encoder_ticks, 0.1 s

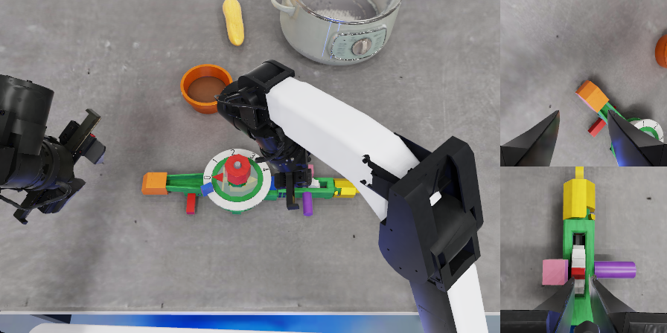R joints 42 128 110 -85 17 133, 319 -90 61, 0 -38 -93, -100 -1 0, 11. L joints -14 67 60 -55 2 -66, 272 233 163, 41 -13 -90, 71 -58 40, 40. Camera 4 -1 706, 46 0 -89, 3 -100 2
2524,3500,3298,1081,2244,3557,11,1891,2806,2730,1419,2069,1302,40

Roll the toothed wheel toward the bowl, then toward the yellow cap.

2509,3484,3278,1089,2244,3547,10,1891,2806,2730,1419,2069,1302,41
